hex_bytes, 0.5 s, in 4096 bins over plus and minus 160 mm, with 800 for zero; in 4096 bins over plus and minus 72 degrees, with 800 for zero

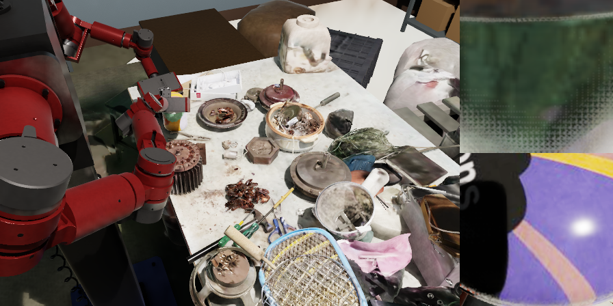R -202 732 1011, 0 62 79, 100 0 0, 78. L -215 806 1086, 45 40 -79, -87 0 -50, 77. Camera 849, 0 68 73, 100 0 0

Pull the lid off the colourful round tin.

6B6A1430980984C80623A7E97FF7DC800800800000
